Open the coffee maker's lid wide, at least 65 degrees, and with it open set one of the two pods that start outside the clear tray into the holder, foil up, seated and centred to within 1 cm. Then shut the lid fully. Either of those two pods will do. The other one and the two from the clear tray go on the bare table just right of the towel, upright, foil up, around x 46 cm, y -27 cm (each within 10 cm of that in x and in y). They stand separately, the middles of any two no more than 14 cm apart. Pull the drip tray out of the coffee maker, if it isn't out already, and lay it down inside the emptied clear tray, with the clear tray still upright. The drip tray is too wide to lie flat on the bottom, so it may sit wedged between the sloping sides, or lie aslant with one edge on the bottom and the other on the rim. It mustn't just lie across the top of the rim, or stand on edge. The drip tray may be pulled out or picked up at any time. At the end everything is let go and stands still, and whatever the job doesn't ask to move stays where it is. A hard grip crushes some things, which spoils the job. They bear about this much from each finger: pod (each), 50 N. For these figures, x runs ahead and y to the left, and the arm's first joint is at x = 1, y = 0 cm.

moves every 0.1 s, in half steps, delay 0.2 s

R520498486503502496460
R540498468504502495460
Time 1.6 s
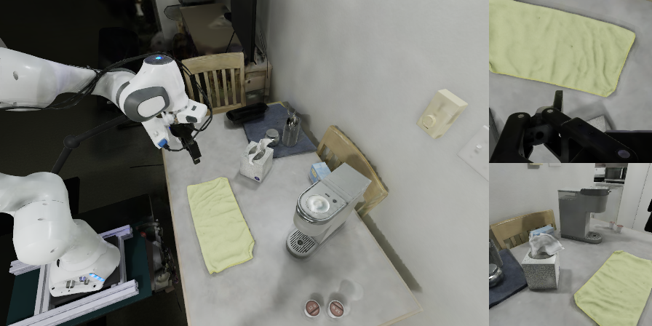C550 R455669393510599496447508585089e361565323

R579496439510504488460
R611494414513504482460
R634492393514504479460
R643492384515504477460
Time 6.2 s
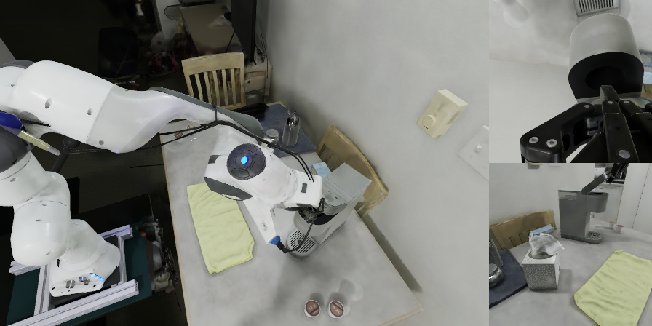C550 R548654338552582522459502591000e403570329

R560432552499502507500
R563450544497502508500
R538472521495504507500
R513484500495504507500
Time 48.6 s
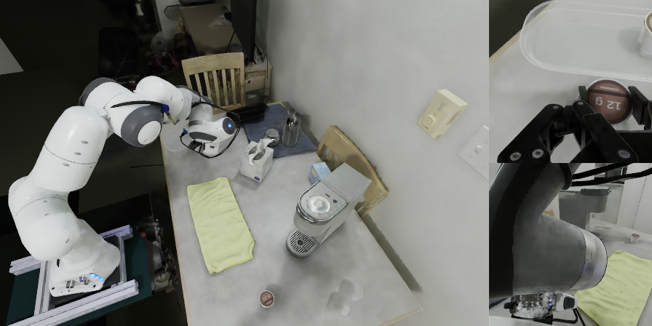C550 R436733474443571542559499580046e423604374

R541374423
R544392383495498503490
R542432341493498504490
R539464316493496504490
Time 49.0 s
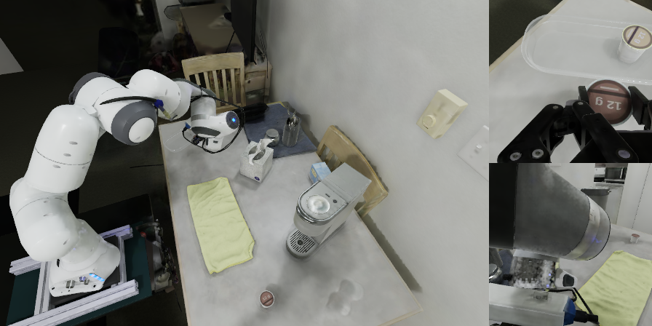C550 R444718470445570545560496580046e422597368

R535482305493494504490
R534486303495494503490
R532484308495494503490
R532480313496494502490
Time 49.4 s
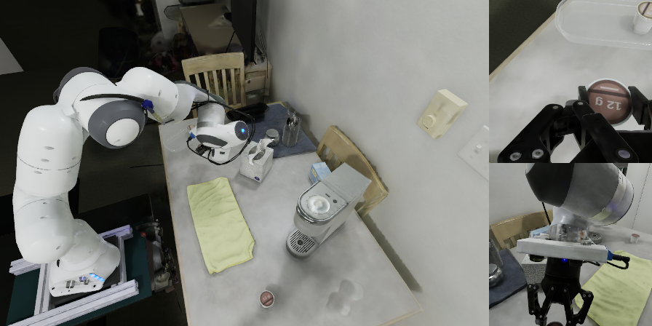C550 R453716444445571544561498579046e421589358

R532478315496494502490
R532476317496494502490
R534476316496492502490
R535478318499492503490
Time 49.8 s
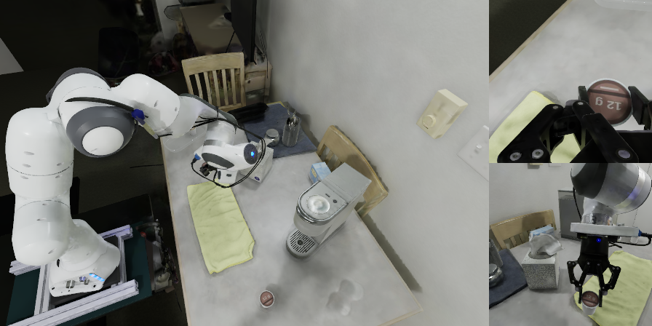C550 R460717417445571544561499579046e422585348

R536478320499492503490
R537480322499492503490
R540480323497490504490
R541480324497488504490
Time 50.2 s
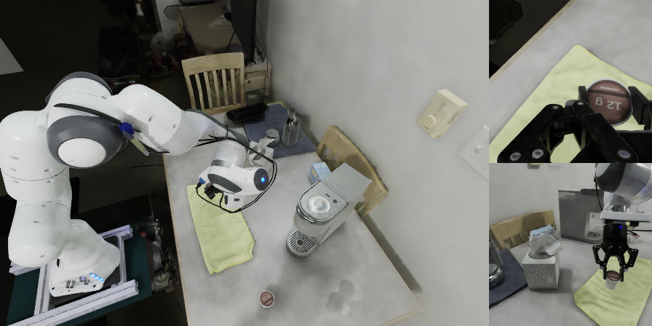C550 R467717390445571543560498580046e423583340

R543480325497488504490
R550482326497486504490
R554486324498486505490
R556492323496484506490
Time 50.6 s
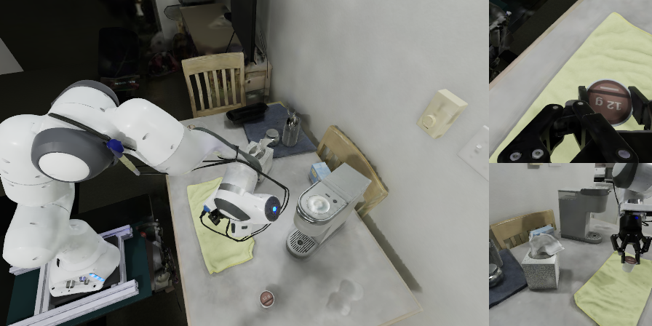C550 R473716364444572541557498582046e426583333

R558496322496484506490
R558498320496484506490
R558498320497482508490
R559496317497482508490
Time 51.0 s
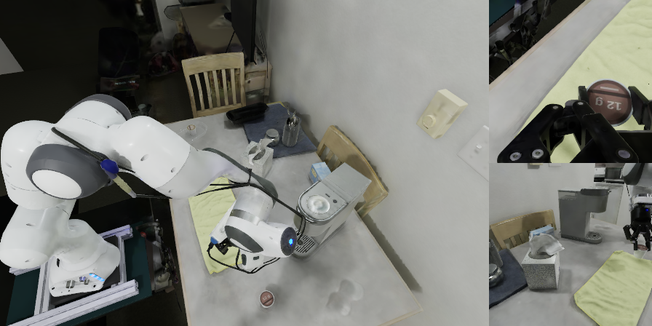C550 R480716338443572539553497585046e430587325

R561496316496482509490
R562496313496482509490
R559498322496484509490
R557500330496484509490
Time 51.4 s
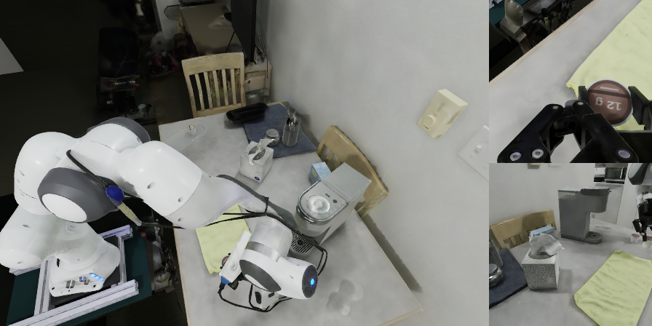C550 R487717313441572535548496588046e437595318

R545522367493486508490
R535544401493488508490
R522562442494490510490
R514568466494492510490
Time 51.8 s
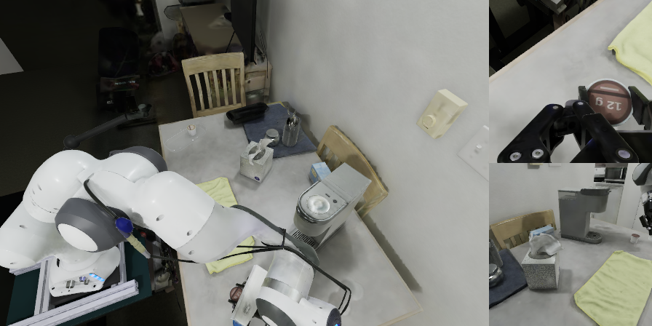C550 R494720292440573533544496590046e443605310

R509556478494492510490
R508540480495494507490
R512520480493494504490
R512506480493496504490
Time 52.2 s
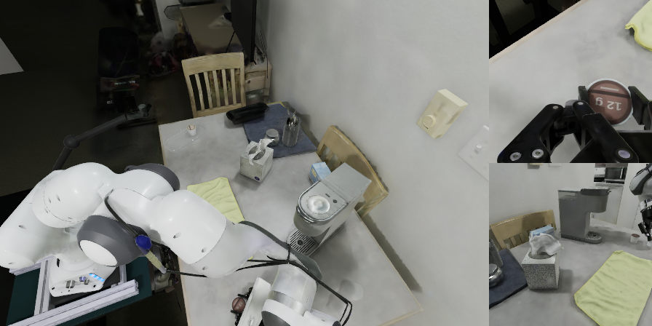C550 R494731290437570532543497590046e447614308

R515498481494496501490
R513496482494496501490
R511498481494496501490
R509500482495498503490
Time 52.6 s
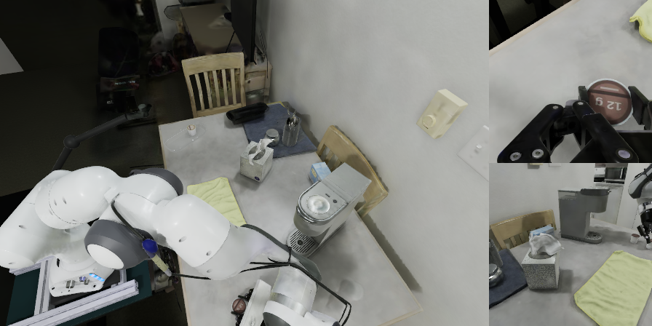C550 R494733290437570532542497591046e448616308

R509502482493498504518
R509504482493498504518
R509502482494498501518
R507502483494498501512
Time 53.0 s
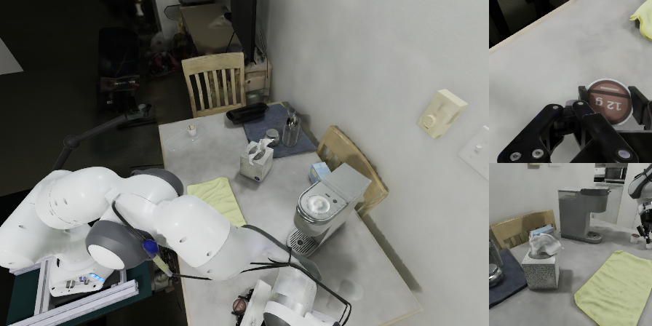C550 R494733290436570532542497591051e449617308

R508498485494498501500
R508496485495498503500
R508494485495498503500
R508494485495498503500
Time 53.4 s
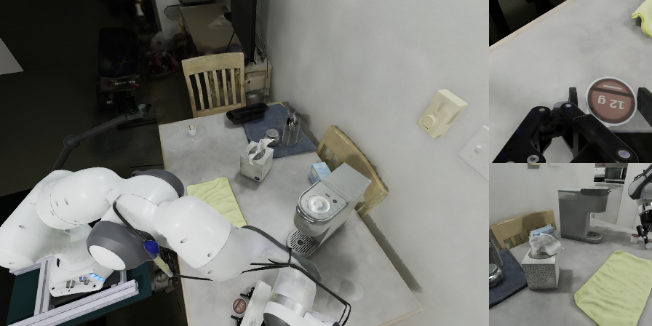C550 R494734290436570532542497591064e449617308

R506494486495498503500
R503494489495498503500
R499494494
R497494499
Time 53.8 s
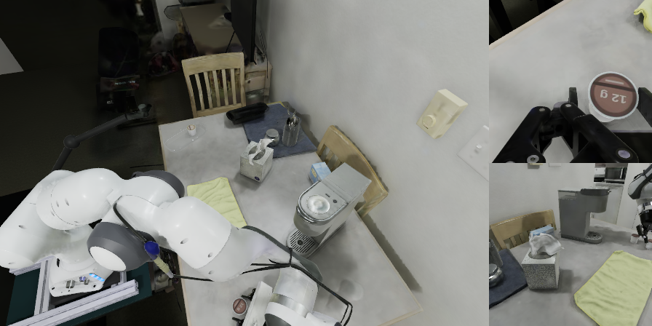C550 R496734288437572530541498591064e449618308

R496496502
R497498504
hold
hold
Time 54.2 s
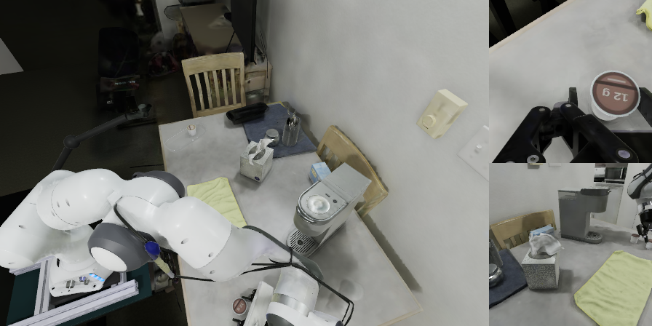C550 R496734288436571529541500591064e449618308

hold
hold
R517480494500500500512
R535462489500500500512
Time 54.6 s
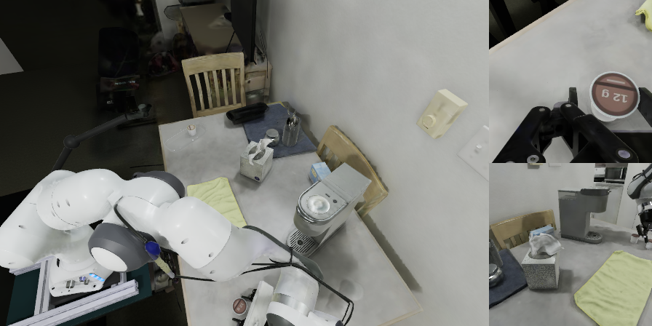C550 R495734288436571529541500591064e449618308

R554436492499500498510
R566422498497500495500
R543430536494502488500
R514444571493502481500
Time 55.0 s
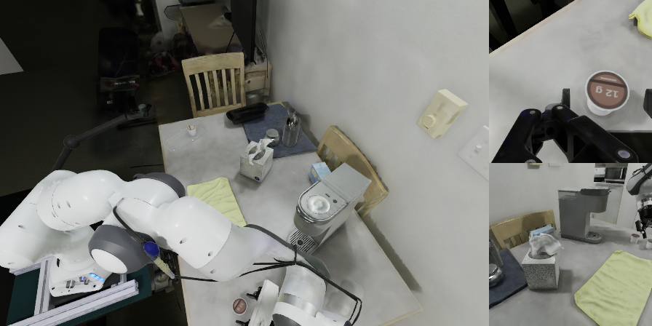C550 R501726287436571529541500591076e449617308

R474458621490502476500
R443464657486504469500
R417464684485504465500
R397460694486506464500
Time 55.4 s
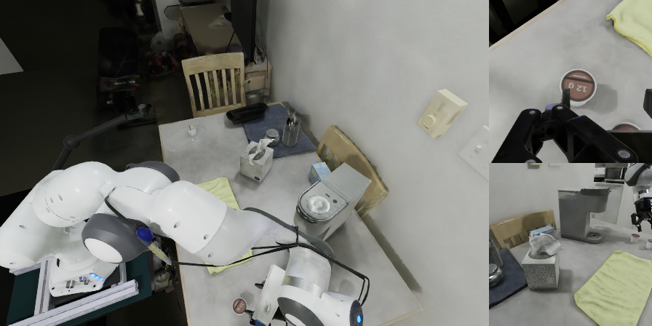C550 R505720298443578525541501591076e444608314

R375462694488508463500
R364468686491510464500
R368470677490512463500
R379466672489512461500
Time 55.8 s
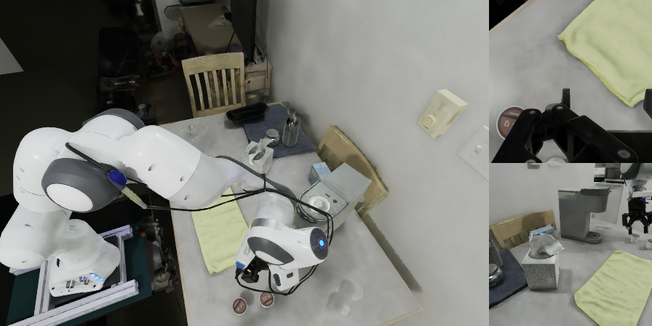C550 R497715326456588516541503591076e429587326

R389464669489512461500
R394464666488510459500
R398466662490508463500
R400470656489508465500
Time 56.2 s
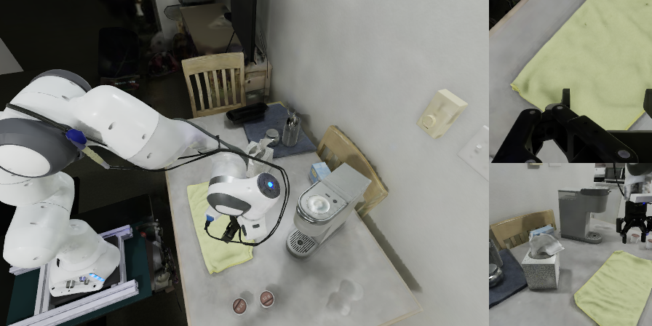C550 R484711354472595511544503590076e411574333

R406478651491508473500
R414484649494508479500
R424494651498506487500
R432500652502506495500
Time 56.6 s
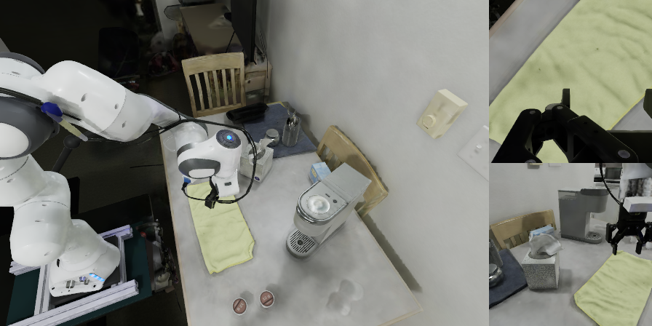C550 R471708381484599506547502588076e399569336

R440510654506506504500
R449518663511508512500
R456532673518510522500
R459542678522510534500
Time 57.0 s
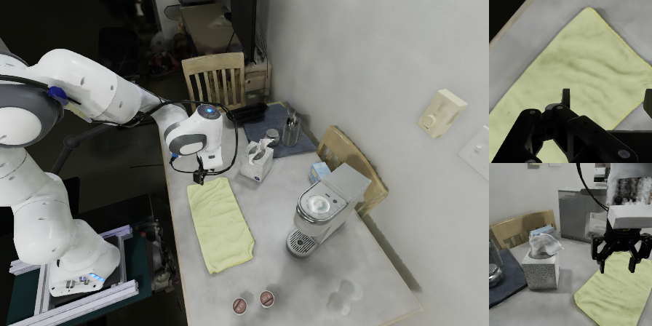C550 R461706405485599507548501588076e398570342

R458548681523508540500
R460548682525508544500
R460548686527506544500
R460548689528504546500
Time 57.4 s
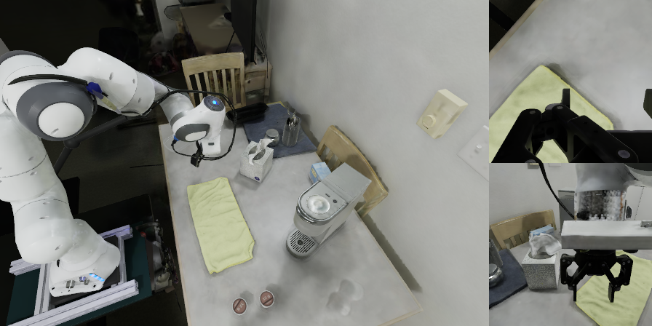C550 R453710431470594517551500586076e407577351

R460546689530504545500
R460546691530504545500
R461546693532504544500
R461548693532504544500
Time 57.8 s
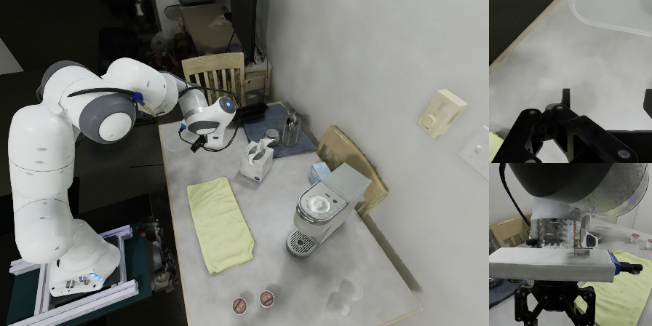C550 R446715457452583529554501584076e419590361

R464548685530504541500
R467546676529506539500
R474540643524504530500
R479534614519504524500
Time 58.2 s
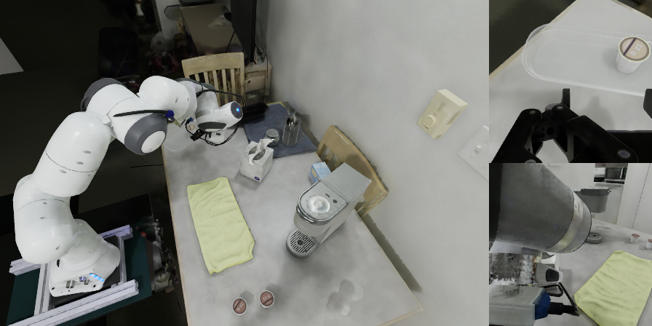C550 R440720483437567540555501584076e429608370

R490524573513504516500
R493514544507504510500
R495506525505502506500
R494502514
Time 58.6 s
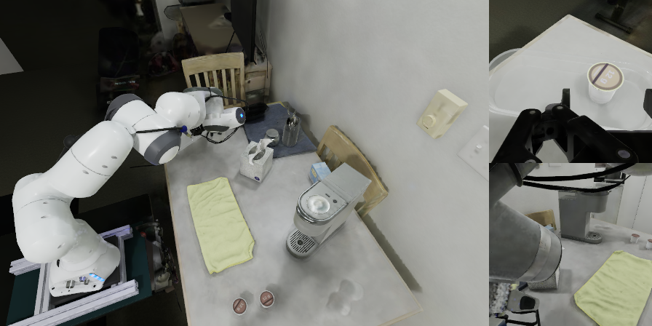C550 R438724495432558545556500583076e432621376

R490504512
R488506508
R489510505
R492510502
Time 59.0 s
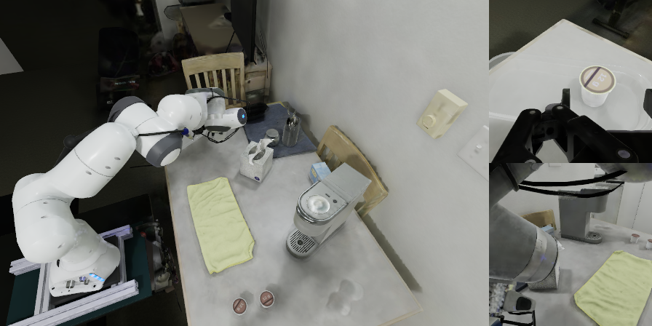C550 R438723497431556547556500583076e432624377

R497508499
R504504498
R505502497
R505500497
